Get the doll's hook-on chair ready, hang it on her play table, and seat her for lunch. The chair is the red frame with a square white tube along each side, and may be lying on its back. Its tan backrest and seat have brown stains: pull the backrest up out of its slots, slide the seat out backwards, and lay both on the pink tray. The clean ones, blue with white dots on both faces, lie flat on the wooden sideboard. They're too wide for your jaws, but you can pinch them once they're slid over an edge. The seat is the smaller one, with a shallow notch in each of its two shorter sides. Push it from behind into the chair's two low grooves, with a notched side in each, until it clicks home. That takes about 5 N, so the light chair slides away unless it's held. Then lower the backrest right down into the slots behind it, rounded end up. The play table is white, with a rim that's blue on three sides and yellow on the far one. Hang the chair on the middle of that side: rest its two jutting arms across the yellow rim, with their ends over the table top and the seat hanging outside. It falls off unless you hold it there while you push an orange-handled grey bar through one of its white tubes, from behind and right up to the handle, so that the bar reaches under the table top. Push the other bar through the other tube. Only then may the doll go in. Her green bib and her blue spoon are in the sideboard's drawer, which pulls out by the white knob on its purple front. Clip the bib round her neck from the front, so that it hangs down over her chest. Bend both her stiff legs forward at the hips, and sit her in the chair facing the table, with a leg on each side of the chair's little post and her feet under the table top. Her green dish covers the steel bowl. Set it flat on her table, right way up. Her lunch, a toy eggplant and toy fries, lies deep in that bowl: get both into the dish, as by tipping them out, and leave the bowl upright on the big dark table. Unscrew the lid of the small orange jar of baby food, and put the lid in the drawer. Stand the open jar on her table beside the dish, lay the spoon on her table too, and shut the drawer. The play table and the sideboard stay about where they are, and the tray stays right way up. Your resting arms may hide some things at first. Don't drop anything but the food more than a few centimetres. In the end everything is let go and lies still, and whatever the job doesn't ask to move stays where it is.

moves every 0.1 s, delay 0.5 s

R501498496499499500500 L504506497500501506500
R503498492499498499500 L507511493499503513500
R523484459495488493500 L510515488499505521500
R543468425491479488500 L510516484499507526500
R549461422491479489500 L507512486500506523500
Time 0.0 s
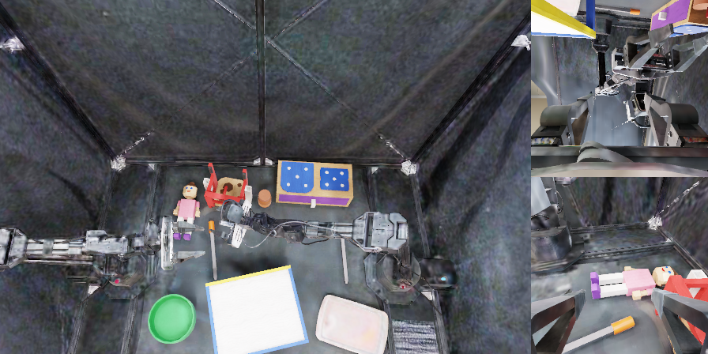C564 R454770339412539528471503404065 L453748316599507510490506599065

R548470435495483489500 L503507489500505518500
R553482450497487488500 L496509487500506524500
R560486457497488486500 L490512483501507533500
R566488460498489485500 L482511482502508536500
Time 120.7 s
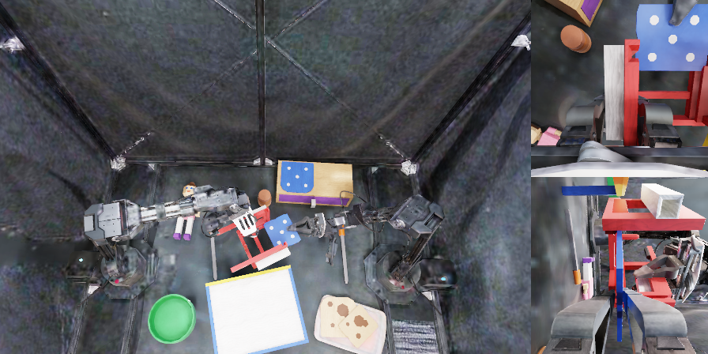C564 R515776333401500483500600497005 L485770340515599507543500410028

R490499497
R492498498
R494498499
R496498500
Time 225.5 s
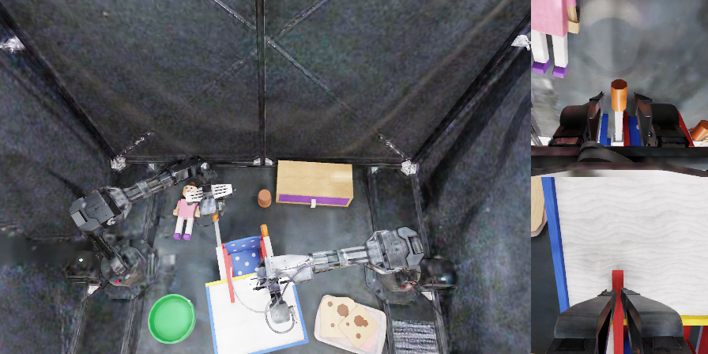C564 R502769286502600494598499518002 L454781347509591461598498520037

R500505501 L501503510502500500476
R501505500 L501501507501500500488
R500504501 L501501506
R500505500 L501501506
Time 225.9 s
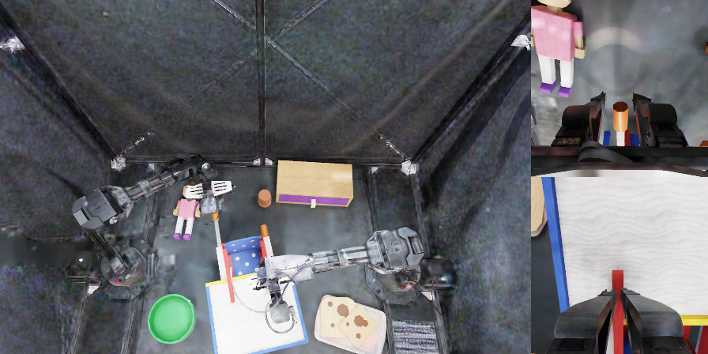C564 R502769286502600494598499518002 L451785355505596472598500518032

R501504501 L502501506
R500505501 L501501506
R501505501 L502502505
R501505500 L501502505
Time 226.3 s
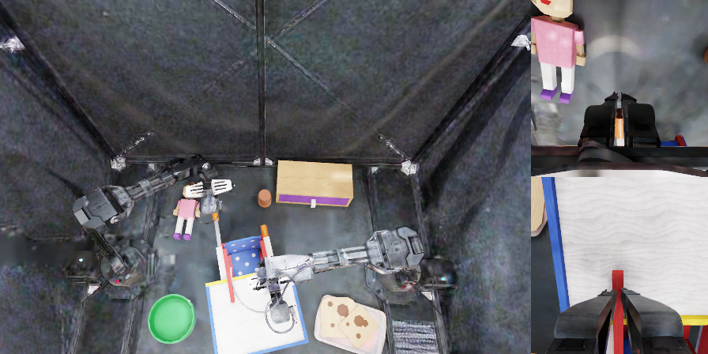C564 R502769286502600494598499518002 L451786356504596474598500518002

R501505500 L501502505
R501506500 L501502505
R500506500 L501502505
R501505501 L501502505
R500506501 L501501504
R501505501 L501500503
R501505500
R501506500
R501506501
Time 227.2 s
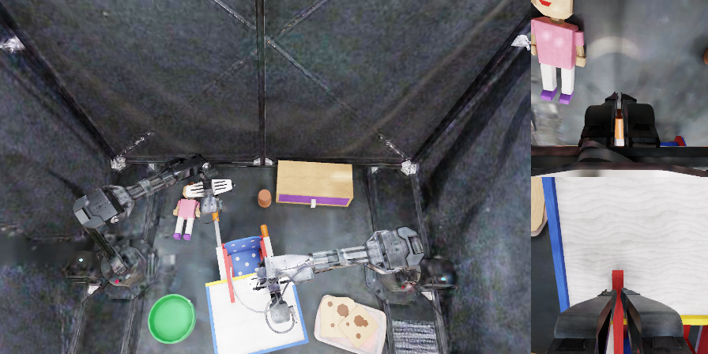C564 R502769286502600494598499518002 L451786357504596474598500518002

R501505501
R501506501 L500500497
R501505500 L501500494
R501506501 L501499493
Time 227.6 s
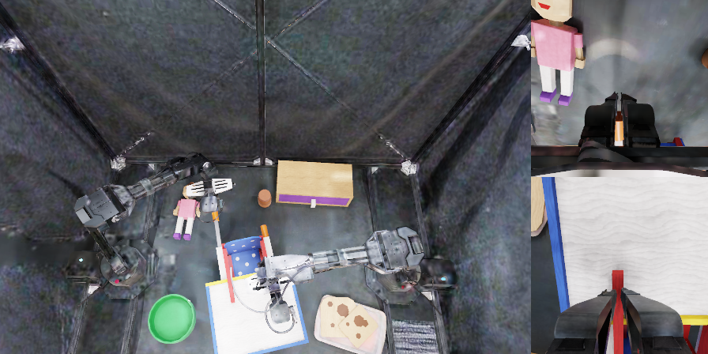C564 R502769286502600494598499518002 L452786358505597474598500518002

R501506501 L501499490
R500506500 L502499488
R501506500 L501499487
R501506501 L501498488
R501506501 L500498487
R501506501 L501498488
R501506500 L500498487
R501506500 L500498485
R501505500 L501499485
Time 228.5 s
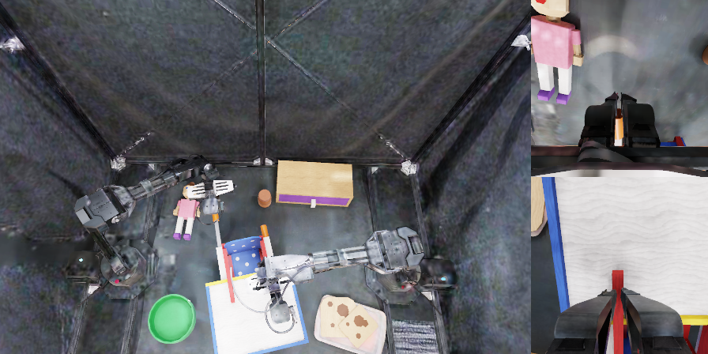C564 R502769286502600494598499518002 L452787356504597475598500518002

R500505500 L501499485
R500504501 L502499485
R501505501 L502498485
R500505501 L502498483
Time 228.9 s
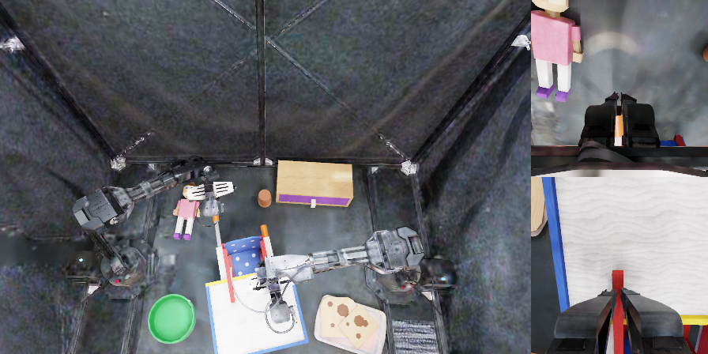C564 R502769286502600494598499518002 L453786355505597475598500519002

R501506500 L501498483
R501506500 L501499485
R500505500 L501499485
R500506501 L501499485
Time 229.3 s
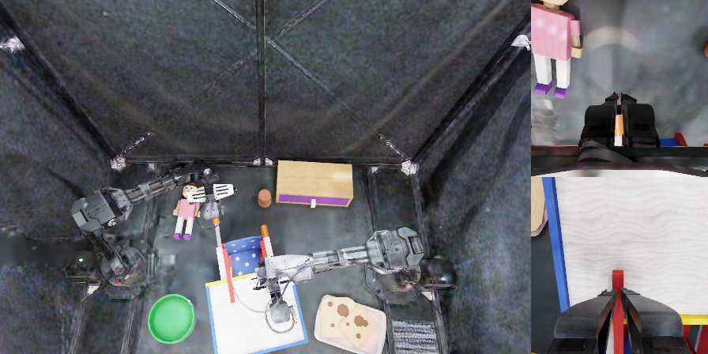C564 R502769286502600495598499518002 L453786353505597475598500519002

R500507501 L501498486
R501507500 L500499486
R501507500 L500499486
R501506500 L500499487
